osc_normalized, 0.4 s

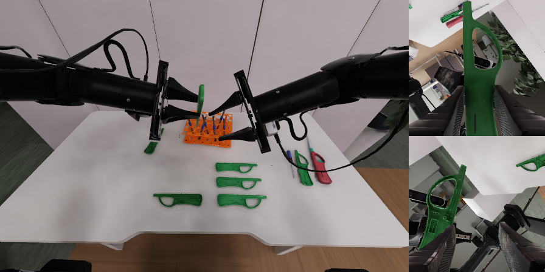R 266 -27 272, -1 89 -46, -59 -37 -72, 49. L 289 29 300, 18 -93 -33, 85 -2 52, 31. Camera 22 2 479, 71 1 -70, 2 -100 1

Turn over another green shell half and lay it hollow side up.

[0.029, -0.021, 0.173, 0.271, 0.407, -0.310, 0.01, -0.004, 0.000, 0.004, 0.000, 0.000, 0.000, 0.57]
